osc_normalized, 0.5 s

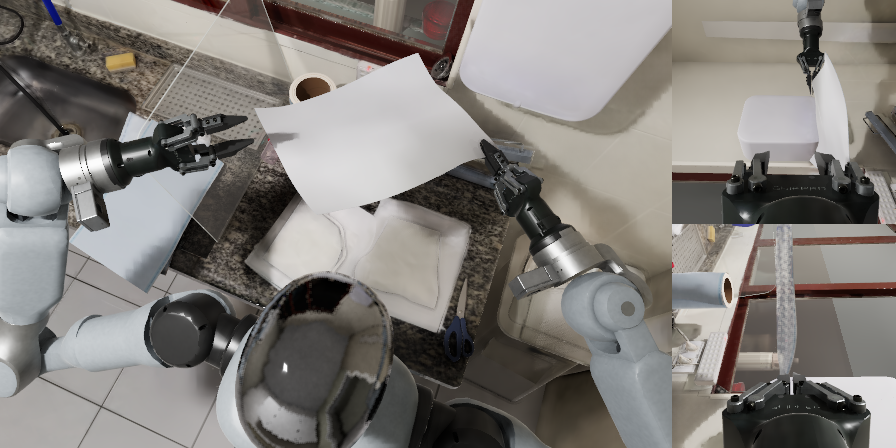R 426 -99 432, 67 74 -2, 2 1 100, 4. L 264 236 503, 62 -78 1, 0 0 -100, 54. Camera -45 -36 1076, 36 15 -92, 38 -92 0

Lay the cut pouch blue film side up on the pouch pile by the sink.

[0.064, 0.075, 0.150, 0.002, 0.000, 0.037, 1.00, 0.000, 0.000, 0.000, 0.000, 0.000, 0.000, -0.04]
